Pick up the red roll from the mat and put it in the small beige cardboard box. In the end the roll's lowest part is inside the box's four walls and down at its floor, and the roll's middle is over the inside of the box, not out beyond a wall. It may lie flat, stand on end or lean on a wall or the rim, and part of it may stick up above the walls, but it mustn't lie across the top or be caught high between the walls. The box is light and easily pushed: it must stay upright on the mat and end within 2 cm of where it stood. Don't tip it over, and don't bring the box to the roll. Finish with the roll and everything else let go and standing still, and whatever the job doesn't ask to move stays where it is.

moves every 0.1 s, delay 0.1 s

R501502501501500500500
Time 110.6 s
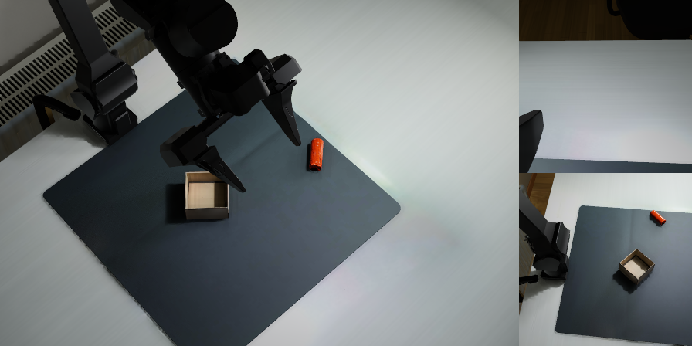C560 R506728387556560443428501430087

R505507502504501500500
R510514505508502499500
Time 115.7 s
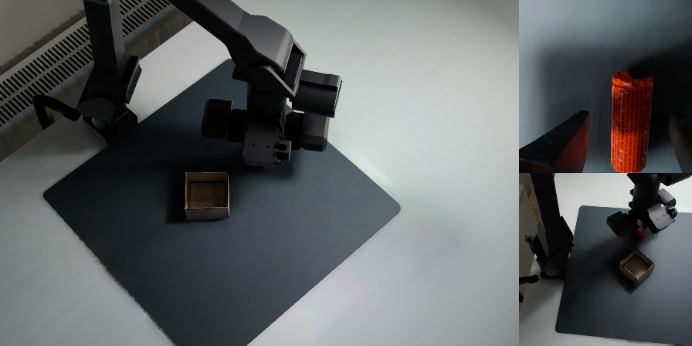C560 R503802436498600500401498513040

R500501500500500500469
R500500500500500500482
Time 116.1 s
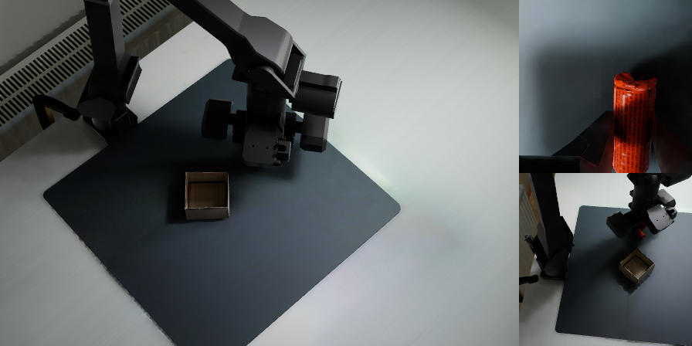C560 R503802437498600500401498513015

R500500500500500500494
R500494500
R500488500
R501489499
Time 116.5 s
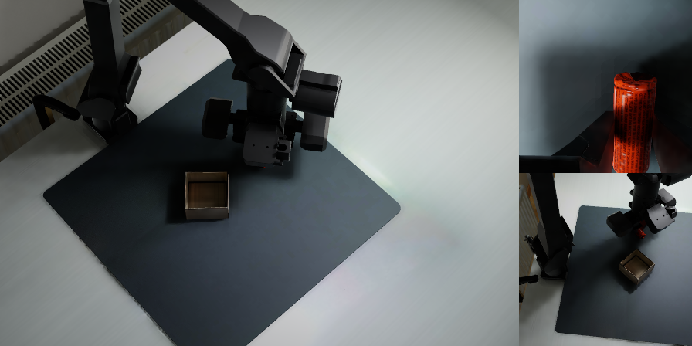C560 R503801436499600500401498513015

R500489500
R501487500
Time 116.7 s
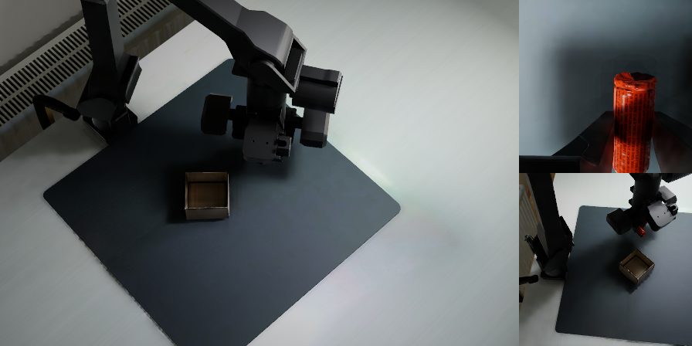C560 R503799436498600500401498513015

R501486499
R500486500
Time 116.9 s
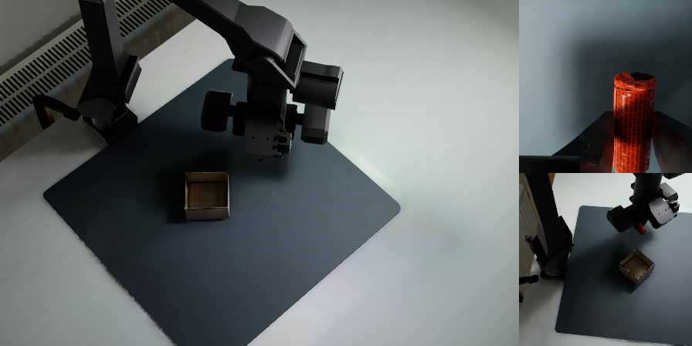C560 R503796436498600501401498513015

R500485500
R500486500
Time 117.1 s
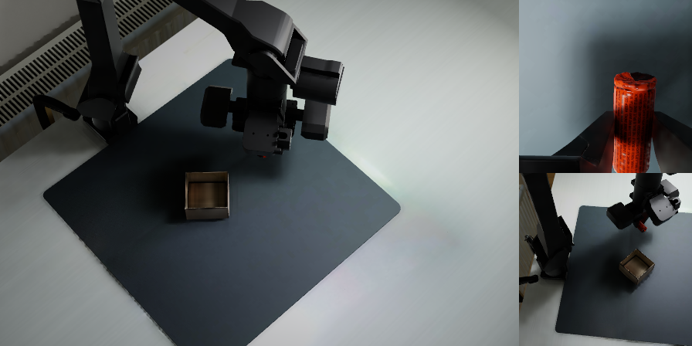C560 R503793436498600501401498513015

R501493500
R501498500
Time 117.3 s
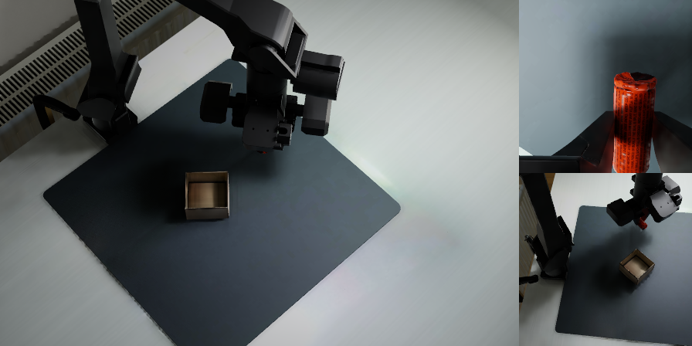C560 R503791436498600501401498513015

hold
hold
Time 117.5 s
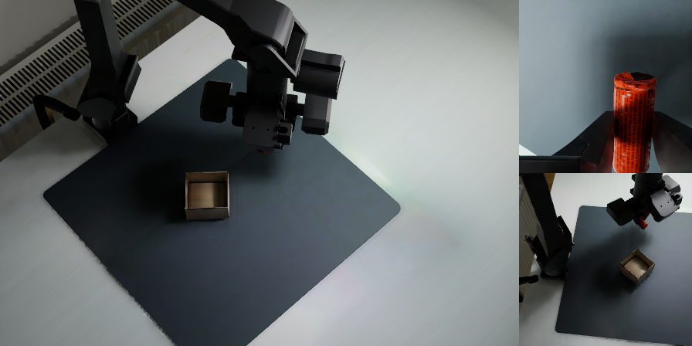C560 R503791436498600501401498513015

R496500493500504500490
R485499479500515500490
R469499464500527500490
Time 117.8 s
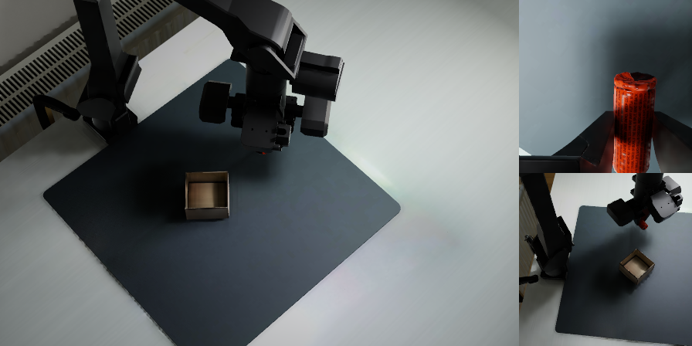C560 R502791434498600501402498517015

R458498459500534500490
R454499463500535500490
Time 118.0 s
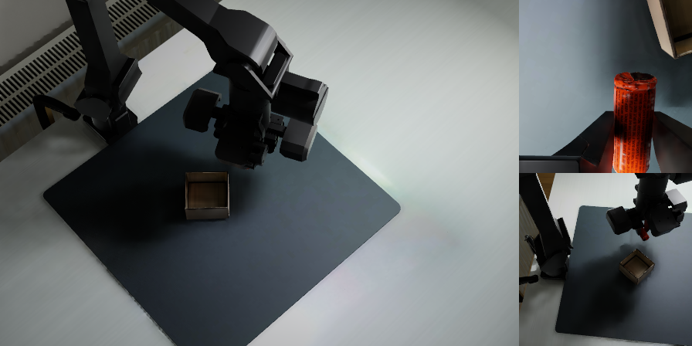C560 R493790424499600501410498543015

R458500472500531500490
R471501484500521500490
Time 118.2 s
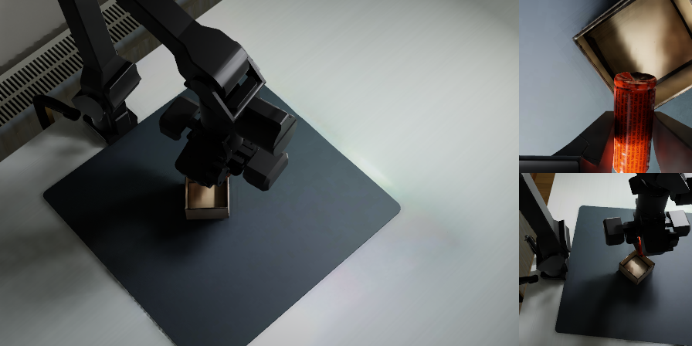C560 R486790419499600501419499558015

R488500494500509500490
R498500499
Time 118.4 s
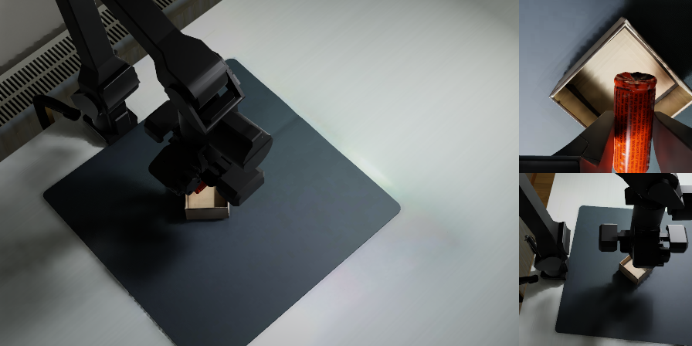C560 R481790417499600501427498568015

hold
hold
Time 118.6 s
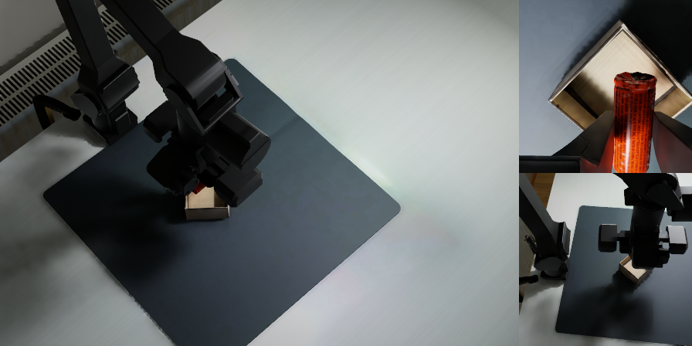C560 R480790417499600501427498568015

hold
R501505499
R501511499500499500490
R501515499
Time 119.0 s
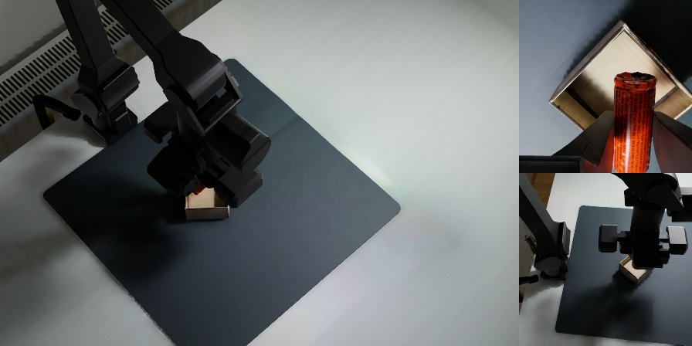C560 R481792416499600501427499569015

R501515499
R500514500
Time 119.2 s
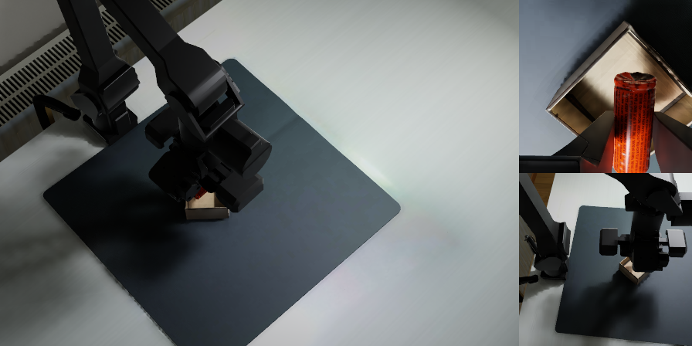C560 R481794416499600501427499568015

R500514500
R500512500
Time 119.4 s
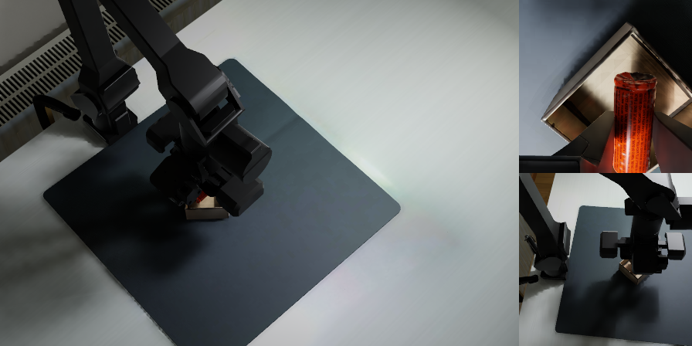C560 R481797416499600501427499568015

R500510500
R500506501
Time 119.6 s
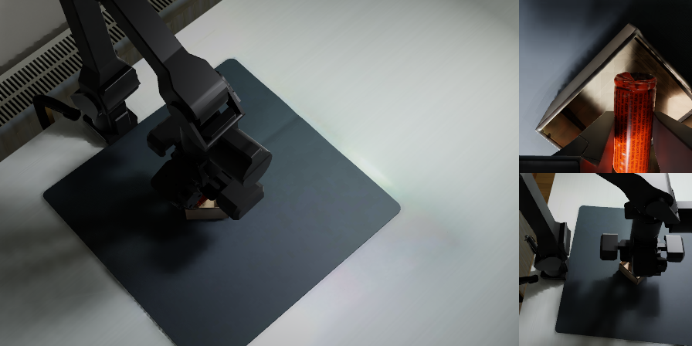C560 R481800416499600501427499568015

R500504501
R500502500500499500516
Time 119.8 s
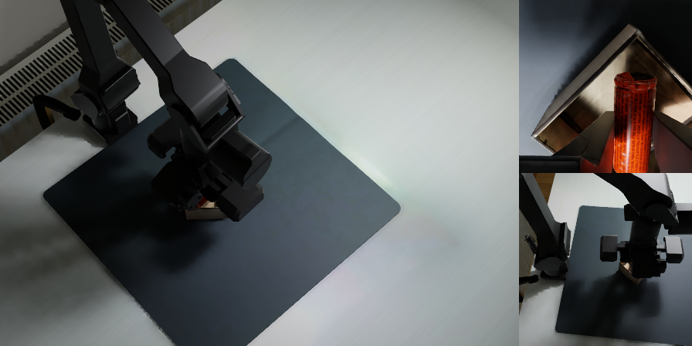C560 R481800416499600501427499568015

R499501500500499500516
R499501500500499500514
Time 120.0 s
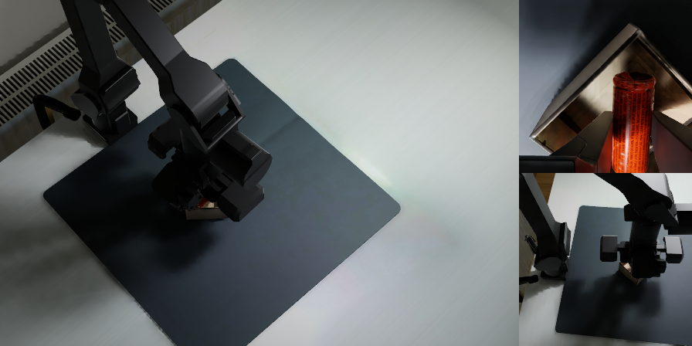C560 R481800416499600501426499568034

hold
hold
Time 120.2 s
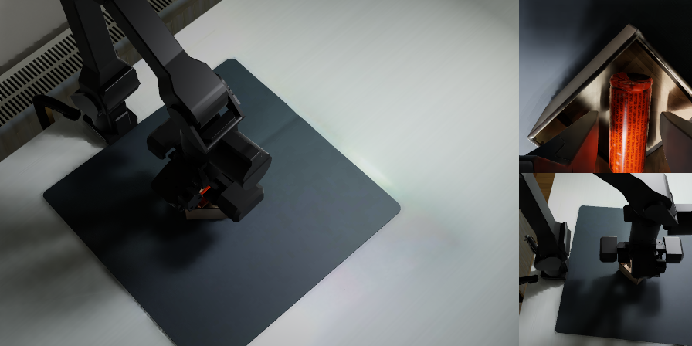C560 R481801416499600501426499567031

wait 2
R500494500
R500488500
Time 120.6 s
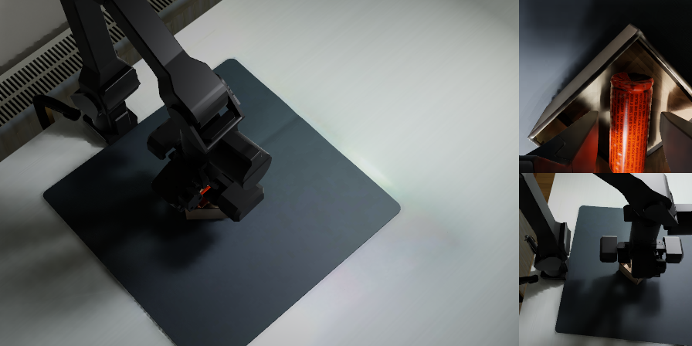C560 R481800416499600501426499567031

R501488500
R500489500
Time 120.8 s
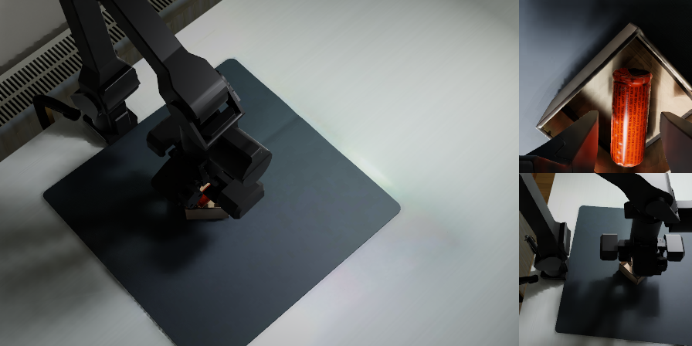C560 R481797416499600501426498567031

R500487499
R500486500
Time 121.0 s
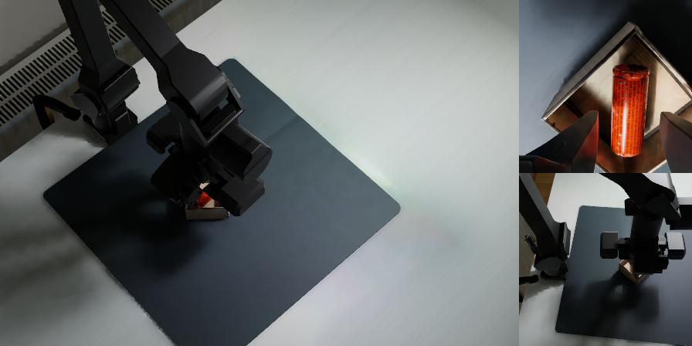C560 R481795416499600501426499567031

R500486500
R500486500
